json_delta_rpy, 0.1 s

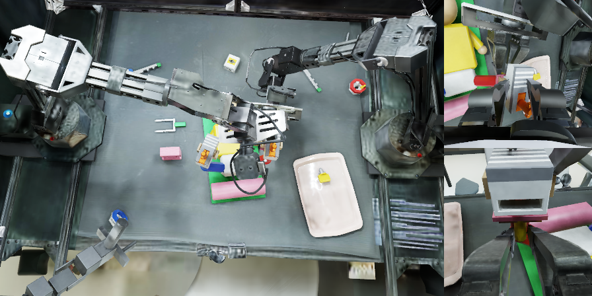R -54 -93 104, -98 7 -16, 7 100 0, 11. L -50 -81 185, 3 -50 -87, 6 -86 50, 24. Camera -292 25 909, 28 0 -96, 5 -100 1

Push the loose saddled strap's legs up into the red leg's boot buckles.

{"right": {"position": {"x": 0.0, "y": 0.0, "z": 1.0}, "grip": 0.00}, "left": {"position": {"x": 0.6, "y": -0.4, "z": 0.2}, "grip": 0.32}}
